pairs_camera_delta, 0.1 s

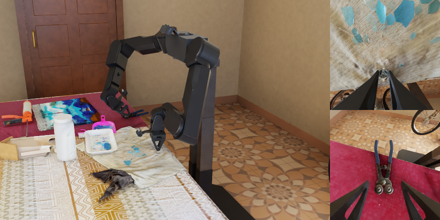R -243 14 2191, 55 52 65, 62 27 -74, 74. L -36 187 1780, 1 94 35, -20 -34 92, 23. Base. Camera 805, 0 -94 -34

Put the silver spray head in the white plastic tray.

R: grip=+2 | L: position x=+1 y=+2 z=-1 rotation rx=-0.3 ry=+0.0 rz=-0.2 grip=-5 | base forward=+0 left=+0 turn_left=+0.0
